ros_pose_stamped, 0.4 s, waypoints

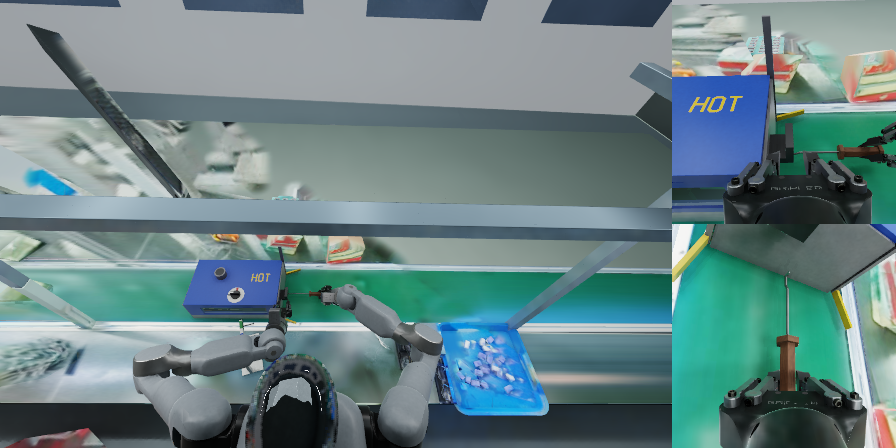R 605 2 40, 45 45 -77, 87 -1 50, 19. L 506 149 165, 82 1 -57, 2 -100 0, 28. Camera -62 -48 1348, 66 -2 -75, 0 -100 3
right_pose: {position: {x: 0.6047, y: 0.0019, z: 0.0395}, orientation: {x: 0.624, y: 0.704, z: 0.339, w: 0.019}}
right_gripper: {position: 0.0187}
left_pose: {position: {x: 0.5059, y: 0.1491, z: 0.1650}, orientation: {x: -0.887, y: -0.007, z: -0.463, w: 0.004}}
left_gripper: {position: 0.0285}

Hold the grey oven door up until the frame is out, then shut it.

right_pose: {position: {x: 0.6047, y: 0.0020, z: 0.0396}, orientation: {x: 0.624, y: 0.704, z: 0.339, w: 0.018}}
right_gripper: {position: 0.0000}
left_pose: {position: {x: 0.5325, y: 0.1507, z: 0.1449}, orientation: {x: -0.887, y: -0.007, z: -0.462, w: 0.005}}
left_gripper: {position: 0.0291}
